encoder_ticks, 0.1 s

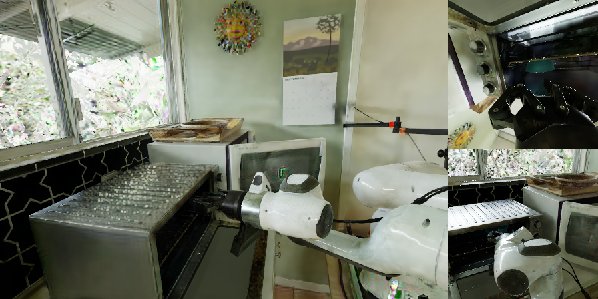R joints -56 -88 89 -161 -8 203 102, 527 165 202, 97 -24 -10, 25 96 13, 54. Camera 239 661 476, 37 -90 -22, -93 -37 -4
1414,1052,3062,214,1958,4358,3210,54

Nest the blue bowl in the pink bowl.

1390,1014,3068,217,1965,4390,3205,54
